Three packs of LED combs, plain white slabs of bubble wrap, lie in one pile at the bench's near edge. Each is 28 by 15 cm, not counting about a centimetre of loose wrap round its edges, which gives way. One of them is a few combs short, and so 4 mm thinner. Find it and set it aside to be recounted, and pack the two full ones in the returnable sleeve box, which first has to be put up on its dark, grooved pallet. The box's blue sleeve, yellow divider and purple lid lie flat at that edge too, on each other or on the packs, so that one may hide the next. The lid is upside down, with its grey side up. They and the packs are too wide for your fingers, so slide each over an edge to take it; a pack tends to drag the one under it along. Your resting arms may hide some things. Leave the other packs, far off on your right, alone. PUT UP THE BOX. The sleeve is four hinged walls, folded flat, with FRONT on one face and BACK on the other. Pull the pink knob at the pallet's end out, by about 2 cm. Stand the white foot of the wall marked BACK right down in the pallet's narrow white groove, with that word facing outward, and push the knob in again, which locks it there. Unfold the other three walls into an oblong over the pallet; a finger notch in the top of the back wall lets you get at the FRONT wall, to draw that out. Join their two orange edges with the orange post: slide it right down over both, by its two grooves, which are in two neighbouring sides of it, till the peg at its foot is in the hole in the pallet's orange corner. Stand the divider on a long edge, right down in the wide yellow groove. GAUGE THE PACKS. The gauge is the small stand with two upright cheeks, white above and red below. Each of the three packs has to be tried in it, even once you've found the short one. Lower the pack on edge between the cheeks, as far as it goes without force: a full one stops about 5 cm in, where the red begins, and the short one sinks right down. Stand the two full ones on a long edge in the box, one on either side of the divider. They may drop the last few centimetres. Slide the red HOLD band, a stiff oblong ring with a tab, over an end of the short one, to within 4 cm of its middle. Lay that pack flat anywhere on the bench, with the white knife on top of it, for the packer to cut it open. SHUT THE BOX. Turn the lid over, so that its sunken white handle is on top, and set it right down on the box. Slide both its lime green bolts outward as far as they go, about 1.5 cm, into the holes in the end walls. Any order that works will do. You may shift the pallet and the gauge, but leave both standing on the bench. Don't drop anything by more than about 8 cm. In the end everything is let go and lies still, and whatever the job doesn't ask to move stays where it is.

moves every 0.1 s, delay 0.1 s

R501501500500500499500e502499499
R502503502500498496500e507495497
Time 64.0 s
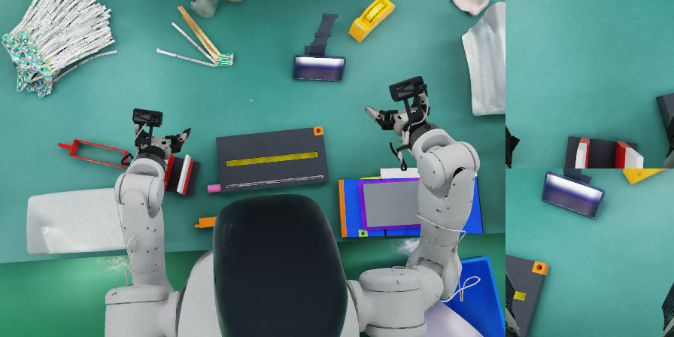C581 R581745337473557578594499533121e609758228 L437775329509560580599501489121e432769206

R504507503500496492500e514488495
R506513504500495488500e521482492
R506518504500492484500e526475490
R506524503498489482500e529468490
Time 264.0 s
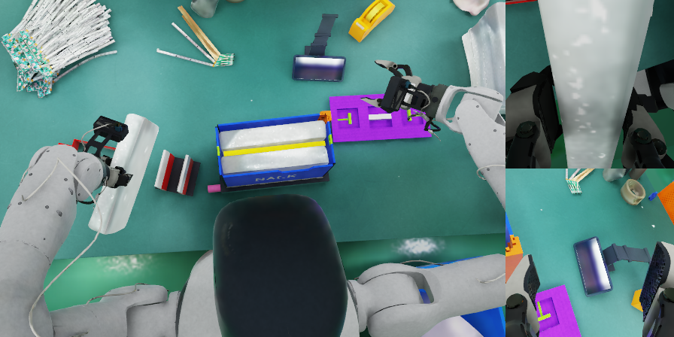C581 R564734344418537544529460587084e630688242 L419747290506599511595498470043e417632221

L519509510496498502490
L523510511495495503490
L527511511495496503490
L520509509496498502490
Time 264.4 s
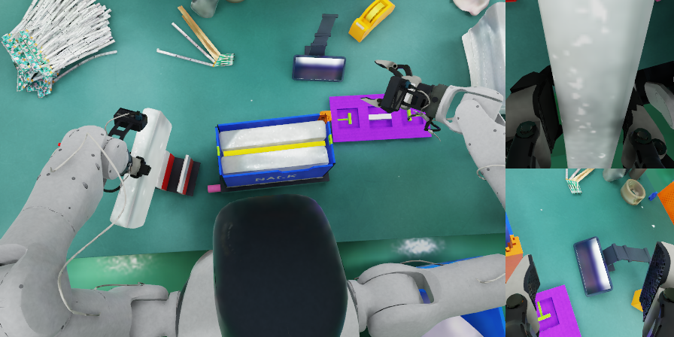C581 R564734344418537544529460587084e630688242 L429751294503600504597498476043e422633232

L514510507497499502490
L509510507498499502490
L508510505499499502490
L506508505
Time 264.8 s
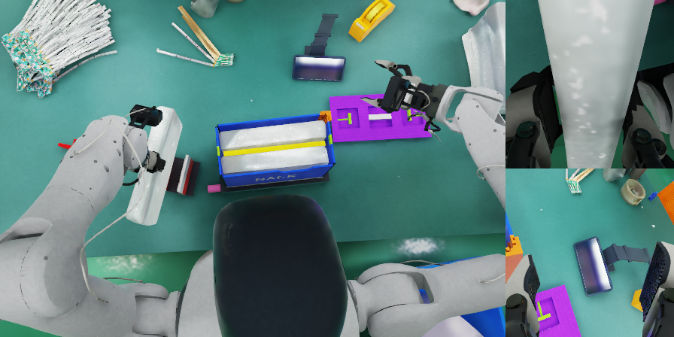C581 R564734344418537544529460587084e630688242 L435755295502600501597498478043e426634239

L505507504
L503505505500499501490
L503504505
L503504504499499501490
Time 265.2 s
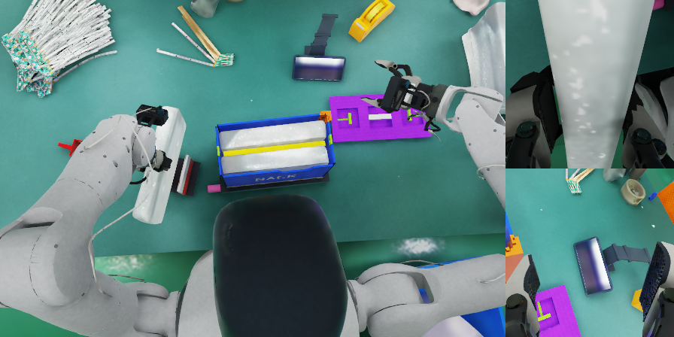C581 R564734344418537544529460587084e630688242 L437757296502600500598498479043e427635243

L503505504
L501504504
L500502503
L499500503
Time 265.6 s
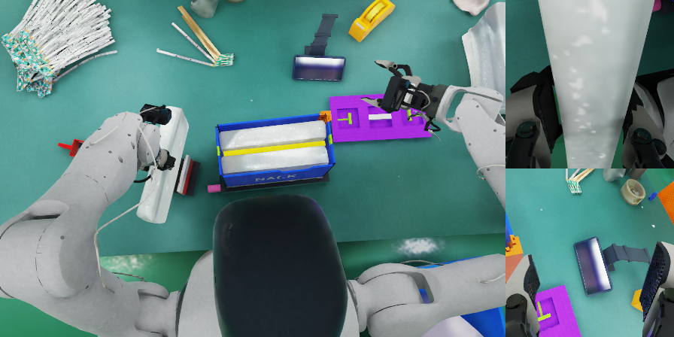C581 R564734344418537544529460587084e630688242 L439759297502600499598498479043e428636245

L498500503
L498500503
L498499503
L498499502
hold
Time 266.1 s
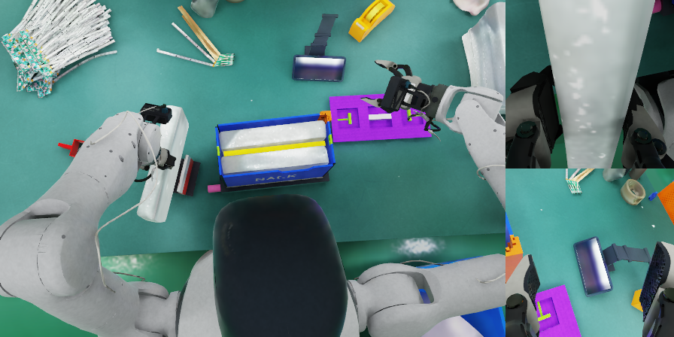C581 R564734344418537544529460587084e630688242 L438759297501600499598499479043e428636245

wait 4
L500510500
L500521500
L500527498
L500528497
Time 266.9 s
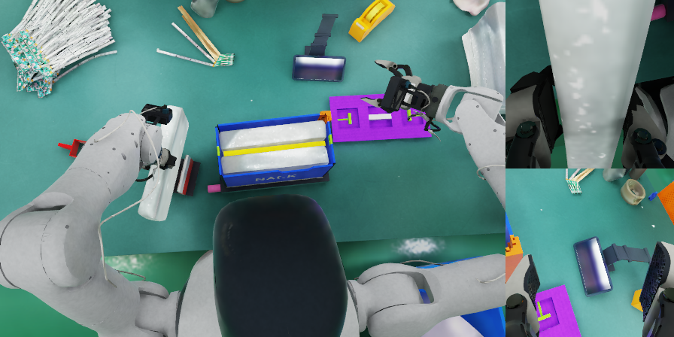C581 R564734344418537544529460587084e630688242 L438765298501600500598499479043e428639249

L500528497
L500528497
L500528498
L500526499
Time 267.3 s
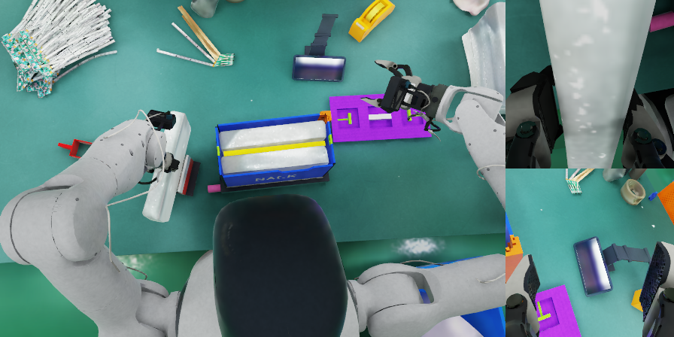C581 R564734344418537544529460587084e630688242 L438776298501600500598499479043e428643256

L501517498
L500514499
L500514499
L500514499
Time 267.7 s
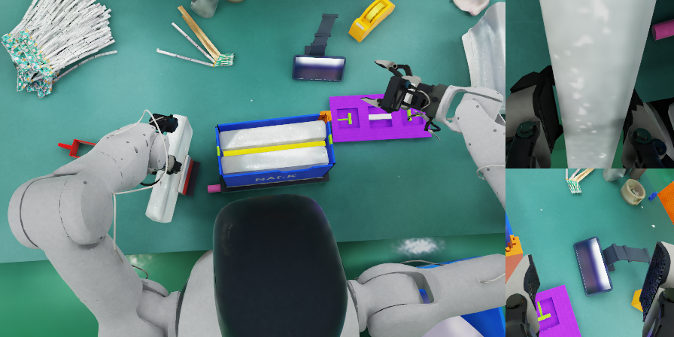C581 R564734344418537544529460587084e630688242 L438782298501600500598499479043e428648261

L500512499
L500507500
L500506500
L501507500
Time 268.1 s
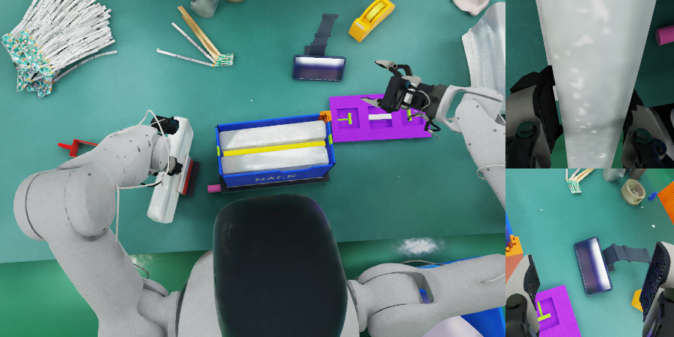C581 R564734344418537544529460587084e630688242 L438785298501600499598499479043e428650264

L500508499
L500508499
L500507500
L500504500500500500509
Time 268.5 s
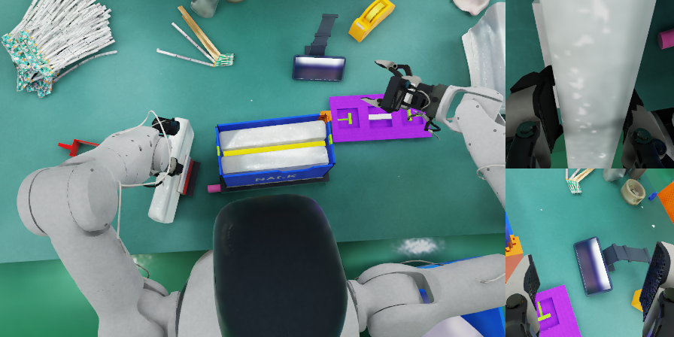C581 R564734344418537544529460587084e630688242 L438788297501600499598499479043e428652265

hold
L501501500500500500515
L501500500500500500513
L501500499500500500509
